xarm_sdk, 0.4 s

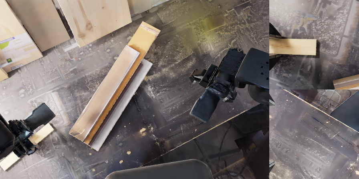R 340 -233 103, 0 0 -100, 64 76 0, 96. L 269 333 15, 0 0 -100, -83 -55 0, 28. Camera 149 21 1093, 22 -3 -98, -15 -99 0
right.set_servo_cartesian([339.7, -233.2, 102.8, 179.9, 0.2, 139.9])
right.set_gripper_position(765)
left.set_servo_cartesian([268.8, 333.0, 14.6, 180.0, 0.0, -56.4])
left.set_gripper_position(227)

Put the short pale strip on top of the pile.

right.set_servo_cartesian([339.8, -233.3, 102.8, 179.9, 0.2, 139.9])
right.set_gripper_position(767)
left.set_servo_cartesian([269.9, 335.0, 19.4, 180.0, 0.0, -55.9])
left.set_gripper_position(87)
